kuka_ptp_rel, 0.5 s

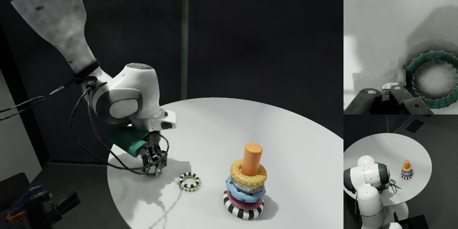R joints 2 24 -7 -136 6 160 -11, 497 -56 11, 0 0 -100, -2 100 0, 60. Camera 193 -489 500, 60 64 -48, 72 -69 -3

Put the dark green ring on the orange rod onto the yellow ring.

PTP_REL {A1 0.79, A2 -5.72, A3 -1.31, A4 -0.99, A5 -1.59, A6 -4.65, A7 0.90}
GRIP(42.3)
